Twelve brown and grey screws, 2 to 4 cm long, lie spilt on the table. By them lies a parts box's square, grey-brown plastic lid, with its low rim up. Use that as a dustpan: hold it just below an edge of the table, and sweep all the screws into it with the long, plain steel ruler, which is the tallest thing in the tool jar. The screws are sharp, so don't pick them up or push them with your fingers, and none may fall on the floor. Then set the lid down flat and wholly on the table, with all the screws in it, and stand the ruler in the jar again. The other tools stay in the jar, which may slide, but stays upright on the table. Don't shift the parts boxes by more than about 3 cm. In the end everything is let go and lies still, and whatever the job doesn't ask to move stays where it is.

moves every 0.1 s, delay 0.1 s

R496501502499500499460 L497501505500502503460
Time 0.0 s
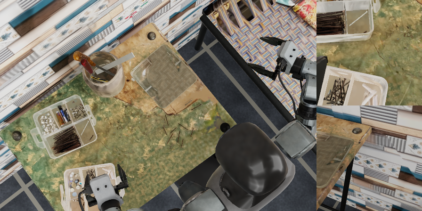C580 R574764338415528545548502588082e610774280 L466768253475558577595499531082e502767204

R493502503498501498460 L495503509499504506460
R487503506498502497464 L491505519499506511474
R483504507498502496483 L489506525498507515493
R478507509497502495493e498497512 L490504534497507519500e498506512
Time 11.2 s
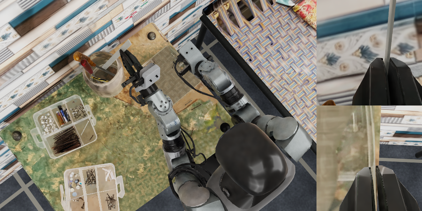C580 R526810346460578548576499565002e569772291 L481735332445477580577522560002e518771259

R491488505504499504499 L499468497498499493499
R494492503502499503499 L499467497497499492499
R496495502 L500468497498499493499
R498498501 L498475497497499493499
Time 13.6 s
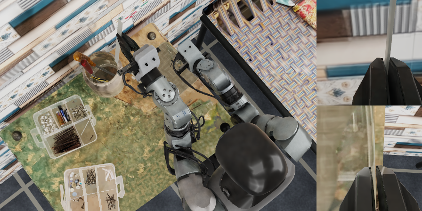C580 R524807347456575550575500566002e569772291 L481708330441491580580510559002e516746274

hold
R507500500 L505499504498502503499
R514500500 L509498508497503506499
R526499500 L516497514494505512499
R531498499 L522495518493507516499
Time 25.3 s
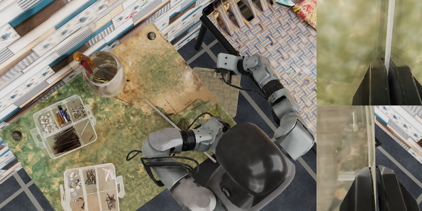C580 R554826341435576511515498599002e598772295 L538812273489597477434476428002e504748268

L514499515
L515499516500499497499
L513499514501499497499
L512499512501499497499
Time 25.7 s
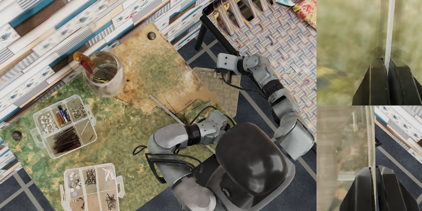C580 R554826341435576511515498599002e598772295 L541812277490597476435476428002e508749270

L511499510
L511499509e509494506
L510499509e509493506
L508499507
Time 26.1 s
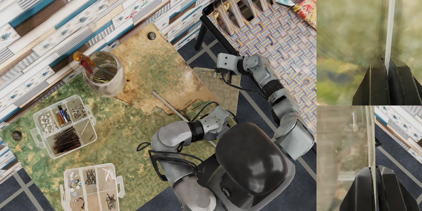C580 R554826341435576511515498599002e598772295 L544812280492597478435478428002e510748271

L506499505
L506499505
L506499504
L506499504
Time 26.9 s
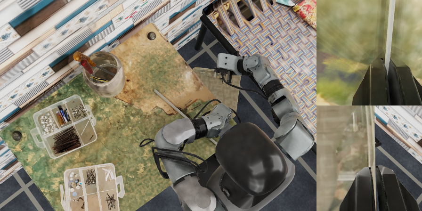C580 R554826341435576511515498599002e598772295 L544812280490596475435475428002e512748272

L506499504502500497499
L506499504502500497499
L506499504502500497499
L511498510501503497499
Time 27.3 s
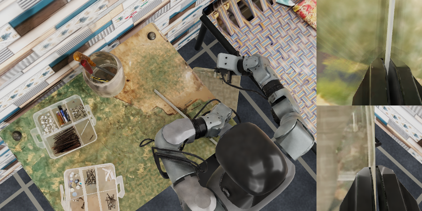C580 R554826341435576511515498599002e598772295 L544812280491596475435475428002e513748273

L517498516500505496499
L521498521501507495499
L522498522502508495499
L524498524503509493499
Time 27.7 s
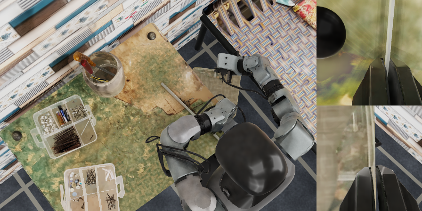C580 R554826341435576511515498599002e598772295 L549812285491596475429476434002e518748274

L527498525504510492499
L525498523504509492499
L521498519504507493499
L518497516503504493499
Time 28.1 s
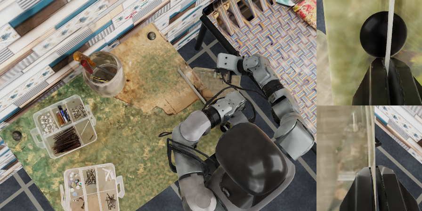C580 R554826341435576511515498599002e598772295 L557812292497598480420485442002e525749275

L518498514502501494499
L518498514502500494499
L518498514502499494499e518499500
L518498514504499492499
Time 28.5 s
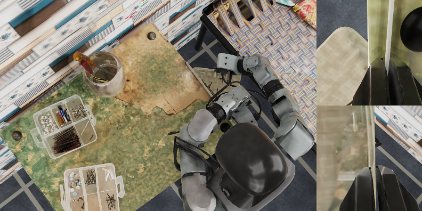C580 R554826341435576511515498599002e598772295 L563812297502599483418492443002e530750275

L517498513505499491499
L513494510504500492499
L512490508503500494499
L506480502502500496499
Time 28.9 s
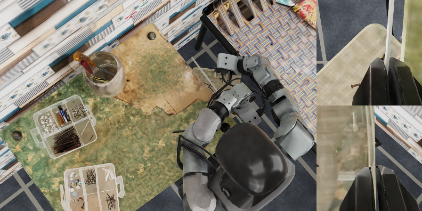C580 R554826341435576511515498599002e598772295 L567811301510599488418501443002e531748275

L499472497
L501479494
L506489494
L506496498
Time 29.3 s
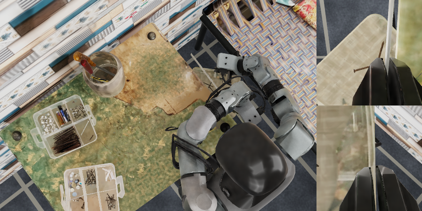C580 R554826341435576511515498599002e598772295 L566805300511599489418503442002e527745276

L505496500
L504497501
L504497501
L503497500
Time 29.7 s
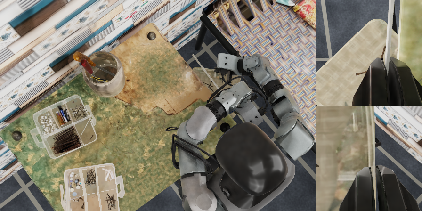C580 R554826341435576511515498599002e598772295 L567804300512599489418503443002e527745276

L502498500
hold
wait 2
R504500502 L499494499500498497499
R508500504500502500499 L497488498501496494499
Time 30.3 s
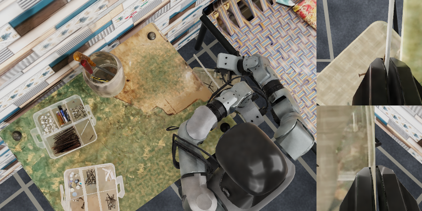C580 R555826341436576511516498599002e599772295 L567803300513599489419504442002e525744276

R512500506500506500499 L495477497501494489499
R514499506500509501499 L496470495502492486499
R518500506500512500499 L496463495503490483499
R518499506501514501499 L496460495503490482499
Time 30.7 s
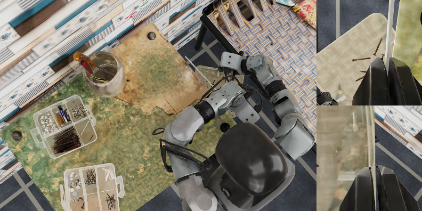C580 R559826342437576516524499597002e600773293 L563794300528596494428517433002e515741275

R511498504501509501499 L499472497502494487499
R510498503501509501499 L498472498503494488499
R513499503501511500499 L494467500504492486499
R511499502500510500499 L494473501503493489499e480502487
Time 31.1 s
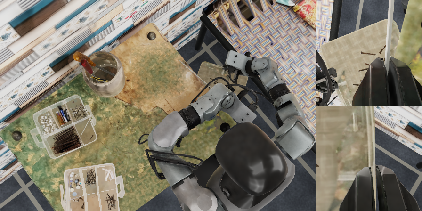C580 R564826344439576525536498593002e602774290 L560784300543590501439530426002e505739270

R510498502500510500499 L496472500503493487499e482504487
R513499501500512500499 L491468503504491486499
R512500500500510500499 L490472504504492489499
R511499501501510501499 L493471503504493488499
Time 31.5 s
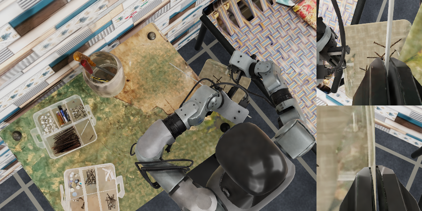C580 R567826344443576532547498588002e604775287 L557774301555583509452540422002e498738265

R513500501501511501499 L490468505504490487499
R511500500500509500499 L489473505504491489499
R512499501500510500499 L490472505504492489499
R513500500500511500499 L486469507505490487499
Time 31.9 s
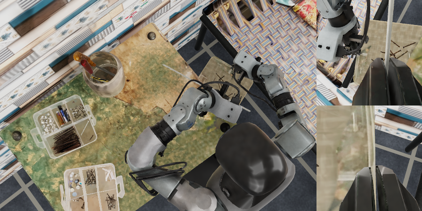C580 R571826345446575539557498582002e604776283 L553765302563575518466548420002e493738260

R511501499500510500499 L487474506504491489499
R512500499501510500499 L487472506504491489499e492505487
R514500499500511500499 L484469508505489488499e492506487
R512500499500509500499 L485474508505490490499
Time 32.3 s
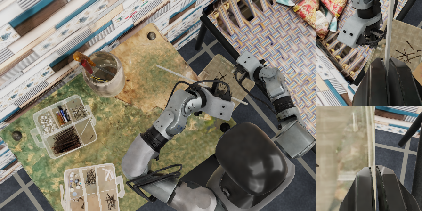C580 R574826344451575545567498574002e604777281 L548756305570564530484556418002e490738255

R512500500500510499499 L484473508505490490499
R514501498500511499499 L481470510506489489499
R513501498500509500499 L482476509505490491499
R513500500500507500499 L482475509505489490499
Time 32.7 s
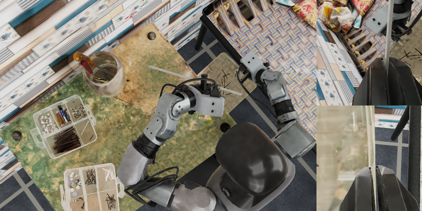C580 R578826344457575551575498566002e603777278 L543746307573554542500562421002e487738251

R512500501500506500499 L478473511505487488499
R510501500500505499499 L480478510504489491499
R511501501500503499499 L479477511505489490499
R513500504 L475474512505487489499
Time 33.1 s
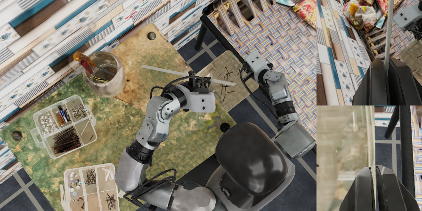C580 R581826346460574554579498562002e604777278 L537739311573544553516564425002e486738248

R511500503 L479479509504489491499
R508494502499501500499 L478479510505488491499
R505488502 L474477512506486489499
R505489502 L477482509504488492499
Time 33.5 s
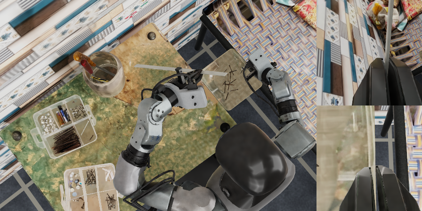C580 R583824347461575554580498561002e605777278 L530731315568531566535565433002e485738246

R504486501 L476481509504488491499
R503481499 L472479511505485490499e500505498
R503474499 L466475514507482488499e500506499
R503473498499500500499 L464475514507481488499
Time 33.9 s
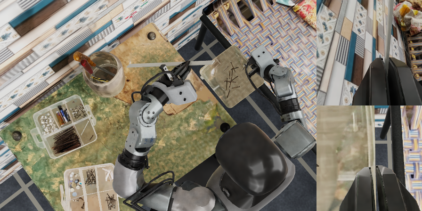C580 R584817348461574554580498561002e606776279 L522724318561520577553563443002e485739245

R503473498 L463476513507481488499
R504474498 L463479513507481487499
R504477498499501500499 L464481512507482487499
R504480498 L465482511506482488499
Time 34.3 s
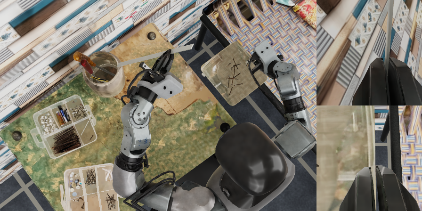C580 R584808348460575553579499561002e608775281 L510716323543505590572558462002e485740245

R503488498 L465483510506481488499
R502494499 L465485510506481488499
R502498499 L465485509507481489499
R503499500 L466488508506481489499
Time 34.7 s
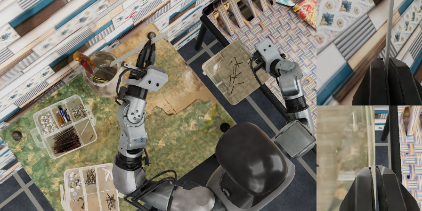C580 R584805347460575553580500560002e609774282 L498711327522493597586548484002e486741247

R503499500 L466489507506481489499
R503499500 L467490506506481489499
R502500500 L469491505507480490499
R502500500 L470491504507480490499
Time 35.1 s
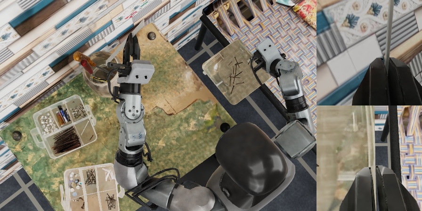C580 R584805347460575553580500560002e609774282 L487708331498486599593535507002e487742250

R502500499 L480493502504487495499
L481495501504487495499
L482494500505486495499e507504512
L484494500505487495499
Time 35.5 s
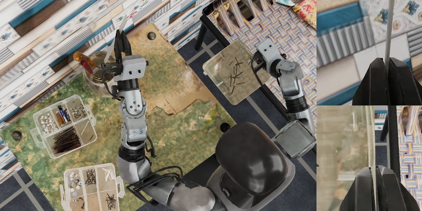C580 R584805347460575553580499560002e609774282 L481707332481482596594525523002e489743253

L483495499504487496499
L484497498503487496499
L488497499503488497499
L490495498503490498499
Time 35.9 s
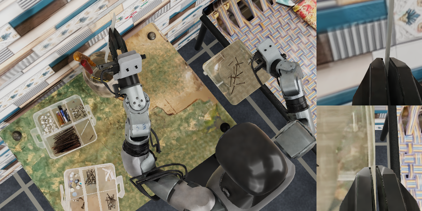C580 R584805347460575553580499560002e609774282 L477707333467481592591517537002e492745257

L491495498504489498499
L491495498504487497499
L491495498504486497499
L492495497504486497499
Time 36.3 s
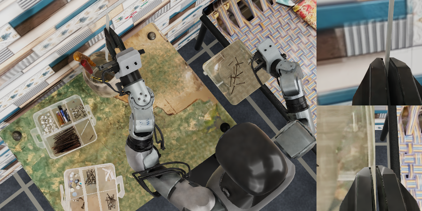C580 R584805347460575553580499560002e609774282 L474707333454480586587510549002e494745260

L494495497504486498499
L497495497503490500499
L498494497502494501499
L499494497502497502499
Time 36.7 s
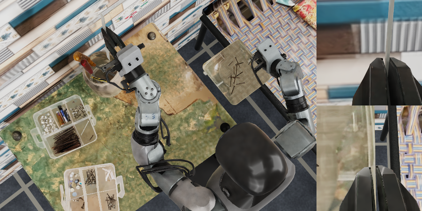C580 R584805347460575553580499560002e609774282 L472707333443480580581506559002e497745263

L501494498501499503499
L501494498501499503499
L501494498501499503499
L502495498
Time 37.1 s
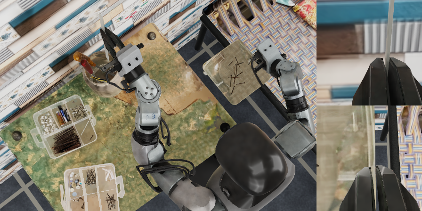C580 R584805347460575553580499560002e609774282 L472707333442480579580506560002e497745263

L502496499
L501497499
hold
hold
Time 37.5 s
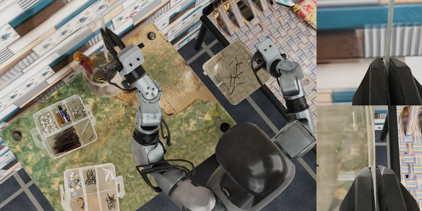C580 R584805347460575553580499560002e609774282 L472706333443478579580507560002e497746263

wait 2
R490501499500498501499 L503508499501500501499
R479501497 L505515498501500502499
R466501494500495500499 L507523498501500503499
R460501493500494499499 L508525499501501504499
R466501494500495499499 L507520499502501503499
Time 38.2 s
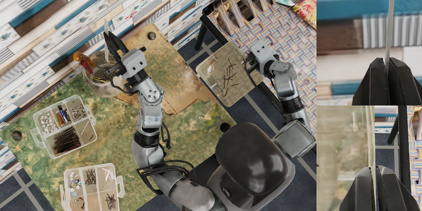C580 R575805346457574551577501564002e606775283 L474713332444475579580509560002e497751261

R465501493500495499499 L506520500502500504499
R463501493500495499499 L505524501502500504499
R465501493500495499499 L505523501501500503499
R465501493500495499499 L506523501502501503499
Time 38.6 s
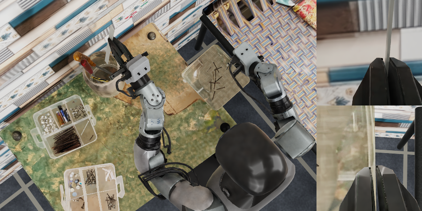C580 R563805343454575548574501568002e600777285 L475720332444471578579512560002e498758257

R462501493501494499499 L507525501502501504499
R464501493501494500499 L505524502502501503499
R465503493500495499499 L504523501501500503499
R461502492500494499499 L503526500501500503499
